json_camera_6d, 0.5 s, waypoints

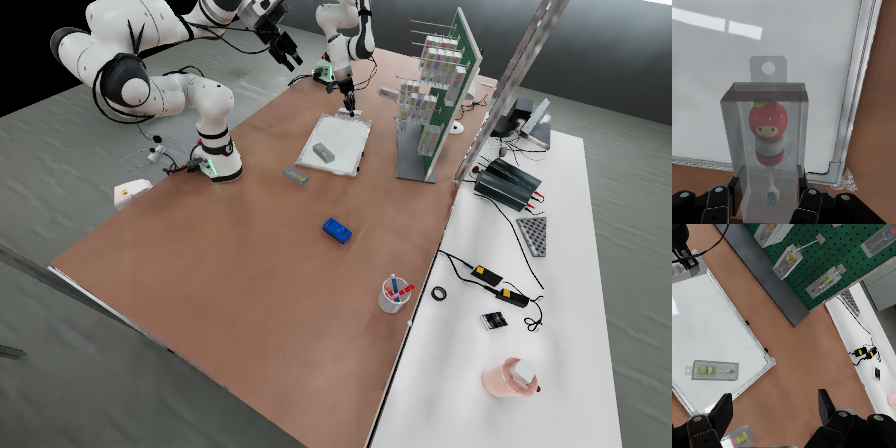R -146 -582 988, 64 57 52, 50 20 -84, 76. L 91 -592 1427, 29 74 60, 26 -67 70, 46. Camera 876, 6 -60 -80
{"right": {"position": [-0.146, -0.582, 0.988], "rotation": [0.582, -0.797, 0.160, 0.502, 0.198, -0.842], "gripper": 0.076}, "left": {"position": [0.091, -0.592, 1.427], "rotation": [-0.923, 0.048, 0.382, 0.255, -0.666, 0.701], "gripper": 0.046}}

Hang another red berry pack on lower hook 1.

{"right": {"position": [-0.146, -0.582, 0.988], "rotation": [0.582, -0.797, 0.160, 0.502, 0.197, -0.842], "gripper": 0.076}, "left": {"position": [0.128, -0.637, 1.407], "rotation": [-0.912, 0.400, 0.091, -0.151, -0.534, 0.832], "gripper": 0.006}}
